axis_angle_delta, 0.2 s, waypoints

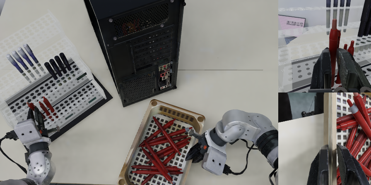R 213 -76 76, -33 56 -76, 29 83 49, 9. L 322 370 145, 94 33 -1, 33 -94 1, 9. Camera 20 3 868, 45 8 -89, 5 -100 -7

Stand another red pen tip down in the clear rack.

right rotation: 0.38 -0.36 0.85 0.1; gripper: 0.0
left position: 0.1 0.1 -0.8; rotation: 0.44 0.90 0.03 2.3; gripper: 0.0
